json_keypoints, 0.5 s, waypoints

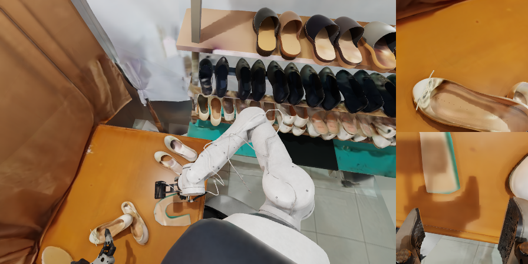R 302 -108 124, 23 18 -96, 60 -80 0, 66. L 455 237 210, 96 -16 -24, -16 -99 2, 120. Camera 186 -81 953, 22 -35 -91, -84 -54 0
{"right": {"points": [273.8, -129.2, 238.9, 275.9, -73.5, 124.3, 327.4, -142.0, 124.1]}, "left": {"points": [340.5, 255.6, 239.8, 444.3, 167.5, 211.8, 466.3, 305.9, 209.2]}}

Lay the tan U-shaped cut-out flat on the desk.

{"right": {"points": [273.5, -131.8, 241.4, 276.7, -75.1, 127.3, 328.1, -144.2, 126.9]}}
